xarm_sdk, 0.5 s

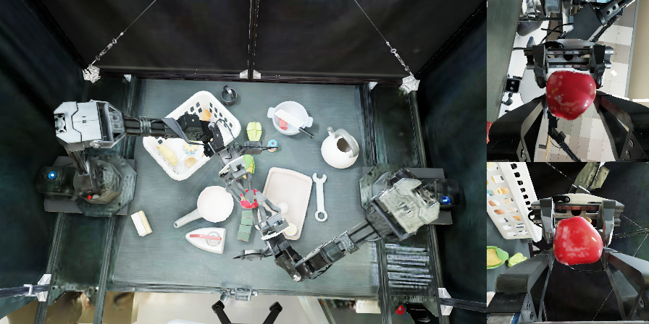R -61 -21 206, 82 55 11, -1 -19 98, 51. L -73 1 211, -82 -56 -14, -2 -21 98, 50. Camera -233 18 1056, 30 0 -95, 3 -100 1
right.set_servo_cartesian([-61.5, -20.6, 206.5, 83.4, -8.6, 124.9])
right.set_gripper_position(737)
left.set_servo_cartesian([-73.1, 0.6, 210.7, 98.2, 9.4, -54.4])
left.set_gripper_position(715)

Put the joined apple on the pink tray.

right.set_servo_cartesian([-78.4, -23.7, 206.7, 83.3, -8.7, 127.0])
right.set_gripper_position(426)
left.set_servo_cartesian([-54.4, -1.5, 212.6, 97.8, 9.0, -52.1])
left.set_gripper_position(436)
